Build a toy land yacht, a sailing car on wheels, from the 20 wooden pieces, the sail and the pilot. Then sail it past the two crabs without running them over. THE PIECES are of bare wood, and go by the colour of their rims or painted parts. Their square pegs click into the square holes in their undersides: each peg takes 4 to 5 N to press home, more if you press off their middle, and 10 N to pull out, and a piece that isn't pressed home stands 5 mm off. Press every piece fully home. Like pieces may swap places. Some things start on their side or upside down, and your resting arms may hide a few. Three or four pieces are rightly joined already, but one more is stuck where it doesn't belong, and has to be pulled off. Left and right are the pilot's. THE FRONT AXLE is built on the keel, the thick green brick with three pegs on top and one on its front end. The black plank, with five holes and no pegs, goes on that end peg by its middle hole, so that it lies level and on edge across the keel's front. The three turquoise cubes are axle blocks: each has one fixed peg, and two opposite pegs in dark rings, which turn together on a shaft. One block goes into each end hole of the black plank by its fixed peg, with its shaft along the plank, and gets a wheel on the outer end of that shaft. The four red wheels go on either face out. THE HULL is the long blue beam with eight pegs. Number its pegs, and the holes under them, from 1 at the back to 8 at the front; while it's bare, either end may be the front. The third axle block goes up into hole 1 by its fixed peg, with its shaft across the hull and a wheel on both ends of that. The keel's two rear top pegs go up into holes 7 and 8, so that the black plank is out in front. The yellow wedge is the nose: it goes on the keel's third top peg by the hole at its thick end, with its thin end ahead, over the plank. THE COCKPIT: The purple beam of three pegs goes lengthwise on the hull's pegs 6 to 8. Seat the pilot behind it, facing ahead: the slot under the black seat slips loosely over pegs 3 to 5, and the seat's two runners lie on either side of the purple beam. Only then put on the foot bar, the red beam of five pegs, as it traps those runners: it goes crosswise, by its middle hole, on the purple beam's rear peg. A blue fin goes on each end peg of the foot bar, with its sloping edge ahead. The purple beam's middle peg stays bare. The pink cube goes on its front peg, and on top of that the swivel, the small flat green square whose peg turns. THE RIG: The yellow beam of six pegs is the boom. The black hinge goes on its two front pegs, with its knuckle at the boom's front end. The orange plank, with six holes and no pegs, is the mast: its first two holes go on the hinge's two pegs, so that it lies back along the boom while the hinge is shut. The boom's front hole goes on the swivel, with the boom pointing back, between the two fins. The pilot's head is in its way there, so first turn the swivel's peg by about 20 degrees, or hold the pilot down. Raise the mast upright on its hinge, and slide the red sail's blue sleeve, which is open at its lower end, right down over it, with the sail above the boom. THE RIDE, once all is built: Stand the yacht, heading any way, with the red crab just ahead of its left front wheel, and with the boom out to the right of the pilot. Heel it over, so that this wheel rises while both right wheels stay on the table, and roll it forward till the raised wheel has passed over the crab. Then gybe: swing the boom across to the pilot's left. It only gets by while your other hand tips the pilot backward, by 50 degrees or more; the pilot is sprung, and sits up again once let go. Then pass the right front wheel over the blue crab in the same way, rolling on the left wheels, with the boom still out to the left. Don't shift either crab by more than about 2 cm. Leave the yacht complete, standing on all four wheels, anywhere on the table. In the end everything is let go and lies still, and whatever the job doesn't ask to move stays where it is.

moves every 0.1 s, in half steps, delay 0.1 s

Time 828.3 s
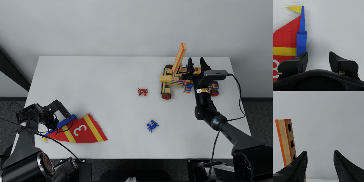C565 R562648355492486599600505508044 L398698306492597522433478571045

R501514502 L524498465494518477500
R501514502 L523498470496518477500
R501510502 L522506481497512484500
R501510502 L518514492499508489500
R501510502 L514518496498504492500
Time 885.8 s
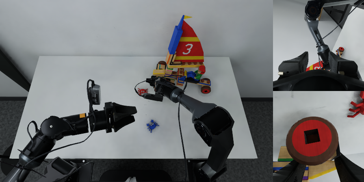C565 R533703358507584554402495521047 L496628288595517526490596473043

R493480503498498505490
R493482503
R492484502
R492484502
R492484502
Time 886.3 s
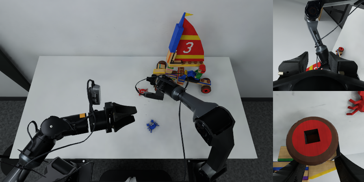C565 R533702358506585552402494521047 L496628288595517526490596473043

R492484502
R492484502
R492484502
R492486502
R494486501
R495488502
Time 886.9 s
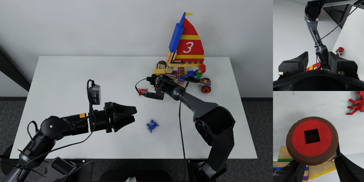C565 R533701359506585552402494521047 L496628288595517526490596473043

R495488502
R495488502
R496488502
R497488503
R497488503
R496488502
R496488502
R496488502
R497488503
R497488503
R497490503
R497490503
R497490503
R497490503
R497490503
R497490503
R496498500
R495504498500498500490
R496508495
R490510493497496499490
R486510489497494499490
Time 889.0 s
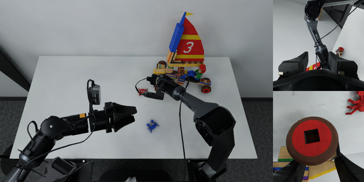C565 R533701358505585552402493521047 L496628288595517526490596473043

R484508490498494501490
R482508489498494501490
R483510488496494502490
R487510491497494499490
R490510493
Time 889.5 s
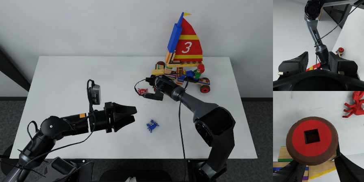C565 R532701357504586551402493519047 L496628288595517526490596473043

R492510493
R493510494
R495510494
R495510494
R495510494
R495510494
R495510494
R496510495
R498510496
